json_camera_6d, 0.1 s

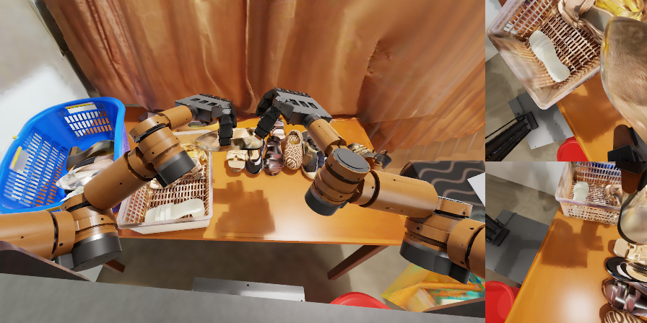R 69 -104 673, -52 61 59, -35 48 -80, 100, tips -94 -62 159, -139 -166 150, -115 -188 148, -37 -90 43, -19 -109 35. L -62 -82 735, 16 84 53, -20 -49 85, 42, tips -86 60 158, -114 135 142, -84 145 139, -37 90 43, -18 109 35. Base. Head 4 50. Camera 797, -1 -64 -77
{"right": {"position": [0.069, -0.104, 0.673], "rotation": [0.780, 0.624, 0.036, -0.349, 0.482, -0.804], "gripper": 0.100, "thumb": [-0.094, -0.062, 0.159], "index": [-0.139, -0.166, 0.150], "middle": [-0.115, -0.188, 0.148], "ring": [-0.037, -0.090, 0.043], "little": [-0.019, -0.109, 0.035]}, "left": {"position": [-0.062, -0.082, 0.735], "rotation": [-0.968, 0.236, -0.087, -0.197, -0.495, 0.847], "gripper": 0.042, "thumb": [-0.086, 0.060, 0.158], "index": [-0.114, 0.135, 0.142], "middle": [-0.084, 0.145, 0.139], "ring": [-0.037, 0.090, 0.043], "little": [-0.018, 0.109, 0.035]}, "base": [0.000, 0.000, 0.000], "head": [0.069, 0.870]}

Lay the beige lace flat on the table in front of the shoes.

{"right": {"position": [0.065, -0.102, 0.676], "rotation": [0.780, 0.625, 0.036, -0.349, 0.481, -0.805], "gripper": 0.099, "thumb": [-0.094, -0.061, 0.159], "index": [-0.138, -0.166, 0.150], "middle": [-0.114, -0.187, 0.148], "ring": [-0.038, -0.091, 0.042], "little": [-0.019, -0.109, 0.034]}, "left": {"position": [-0.062, -0.082, 0.735], "rotation": [-0.968, 0.236, -0.087, -0.197, -0.495, 0.847], "gripper": 0.039, "thumb": [-0.085, 0.060, 0.158], "index": [-0.114, 0.135, 0.143], "middle": [-0.085, 0.146, 0.139], "ring": [-0.037, 0.090, 0.043], "little": [-0.018, 0.109, 0.035]}, "base": [0.000, 0.000, 0.000], "head": [0.068, 0.870]}
